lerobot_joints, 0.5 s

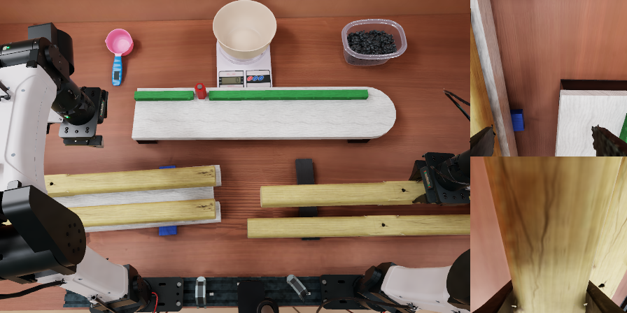R joints -31 93 65 -73 -7 56, 206 -357 104, -9 20 -98, -100 -2 8, 43. L joints 11 105 95 -79 0 -78, 335 317 167, 1 0 -100, 100 -1 1, 67. Camera 62 22 783, 32 1 -95, -1 -100 -2
{"right_j1.pos": -31.4, "right_j2.pos": 92.6, "right_j3.pos": 64.6, "right_j4.pos": -72.9, "right_j5.pos": -7.1, "right_j6.pos": 56.5, "right_grip.pos": 47, "left_j1.pos": 10.8, "left_j2.pos": 105.1, "left_j3.pos": 94.7, "left_j4.pos": -79.2, "left_j5.pos": 0.2, "left_j6.pos": -77.9, "left_grip.pos": 73}

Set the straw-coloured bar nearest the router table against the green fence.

{"right_j1.pos": -17.2, "right_j2.pos": 108.3, "right_j3.pos": 91.6, "right_j4.pos": -78.0, "right_j5.pos": -9.7, "right_j6.pos": 72.3, "right_grip.pos": 28, "left_j1.pos": -4.5, "left_j2.pos": 121.2, "left_j3.pos": 116.1, "left_j4.pos": -85.7, "left_j5.pos": 0.6, "left_j6.pos": -93.8, "left_grip.pos": 74}
